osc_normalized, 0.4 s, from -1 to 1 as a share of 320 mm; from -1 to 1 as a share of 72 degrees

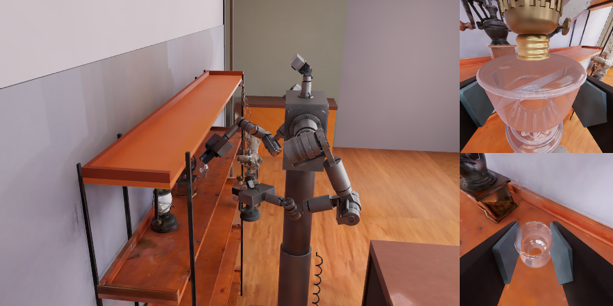R 491 -153 107, 63 47 -62, 59 -80 0, 30. L 275 72 60, 78 -61 -10, -62 -79 -1, 66. Camera 81 1767 860, 13 -93 -34, -99 -14 0

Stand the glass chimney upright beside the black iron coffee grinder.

[0.001, -0.005, -0.004, -0.003, -0.002, -0.006, 0.40, 0.000, 0.000, 0.000, 0.000, 0.000, 0.000, -0.27]
